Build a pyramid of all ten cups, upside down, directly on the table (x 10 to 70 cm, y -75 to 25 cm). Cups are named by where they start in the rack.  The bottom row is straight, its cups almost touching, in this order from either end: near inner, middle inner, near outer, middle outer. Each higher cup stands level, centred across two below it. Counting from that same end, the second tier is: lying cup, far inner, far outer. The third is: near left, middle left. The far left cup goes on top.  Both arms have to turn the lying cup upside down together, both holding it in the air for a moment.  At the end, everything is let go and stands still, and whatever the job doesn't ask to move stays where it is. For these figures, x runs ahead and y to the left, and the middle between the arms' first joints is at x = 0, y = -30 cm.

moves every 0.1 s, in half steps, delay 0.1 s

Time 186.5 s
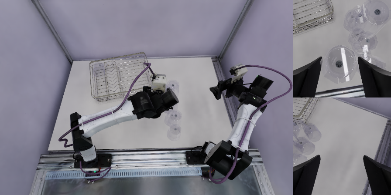C559 R586665371458534584589500545090 L510668351512559580599502483072

L563462458504522495490
L566468468504526495490
L563472484503526497490
L569468492504526493490
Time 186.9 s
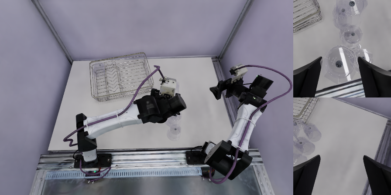C559 R586665371458534584589500545090 L519667346521560577596503472072

L575466494505526491490
L558464495505520489490
L551462499505516489490
L545462503506514487490
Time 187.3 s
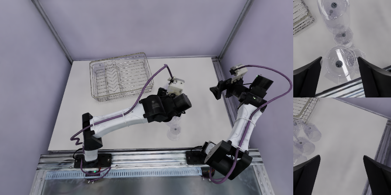C559 R586665371458534584589500545090 L526668346527561575593504463072

L544462507506514487490
L542464506506512487490
L540464506506512487490
L539460510507510485490
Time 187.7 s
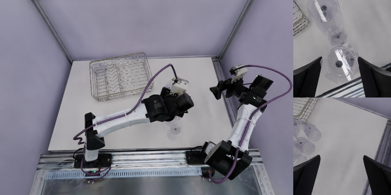C559 R586665371458534584589500545090 L530669346530561573591505458072

L536460511507510485490
L534458512507508485490
L528458513507504485490
L522458511507502485490
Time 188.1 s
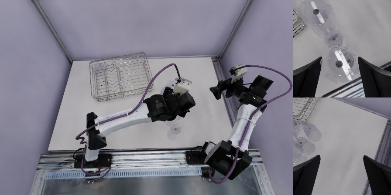C559 R586665371458534584589500545090 L533669347534561572589505454072

L519458508507502485490
L517458507507502485490
L517458507505500485490
L515462507504500487490
